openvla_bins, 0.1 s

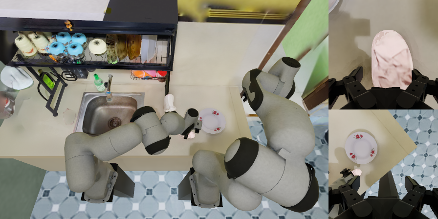R 475 -22 964, -2 49 87, 74 60 -32, 81. L 170 178 1391, -3 49 87, -22 85 -48, 81. Camera 1312, 2 -49 -87

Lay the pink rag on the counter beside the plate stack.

128 128 128 128 128 128 244 127 124 120 128 128 128 242
